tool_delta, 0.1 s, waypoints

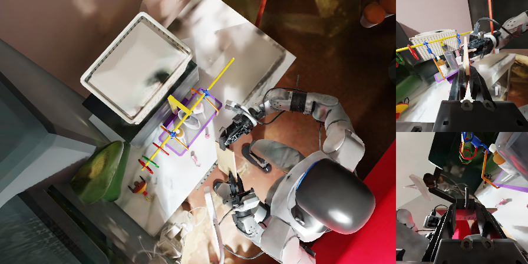R 87 1009 113, -75 -2 -66, -35 87 36, 32. L 112 1018 9, -26 -10 96, 92 27 28, 5. Camera 1170, 0 99 14, 100 0 0

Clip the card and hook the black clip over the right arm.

R488500506501499501468 L501503501498500501495
